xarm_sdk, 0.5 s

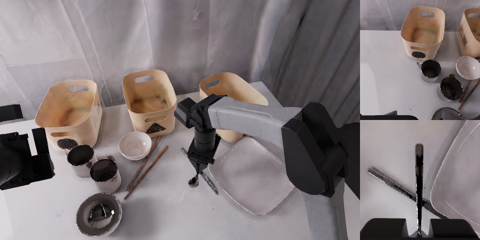R 352 -103 63, 13 -10 -99, -64 -77 -1, 3. L 337 295 249, 76 -1 -65, -1 -100 0, 74. Camera -24 63 703, 67 -19 -72, -27 -96 0
right.set_servo_cartesian([351.8, -103.3, 63.1, -179.5, -9.5, -39.7])
right.set_gripper_position(40)
left.set_servo_cartesian([337.4, 295.2, 248.9, 180.0, -49.2, -0.5])
left.set_gripper_position(845)

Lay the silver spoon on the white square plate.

right.set_servo_cartesian([336.3, -141.6, 75.5, -179.6, -9.6, -35.4])
right.set_gripper_position(0)
left.set_servo_cartesian([337.4, 295.2, 248.8, 180.0, -49.2, -0.5])
